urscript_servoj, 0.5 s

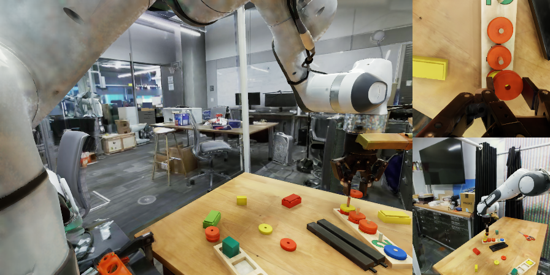R joints -13 45 0 -84 0 128 -60, 700 -157 94, -1 0 -100, -72 69 1, 36. Camera 43 -293 366, 64 74 -20, 76 -65 -3
servoj([-0.2200, 0.7917, -0.0039, -1.4623, 0.0021, 2.2343, -1.0440])
rq_move(148)

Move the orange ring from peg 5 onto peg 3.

servoj([-0.3009, 0.7247, 0.0024, -1.6106, 0.0084, 2.3251, -1.1379])
rq_move(255)
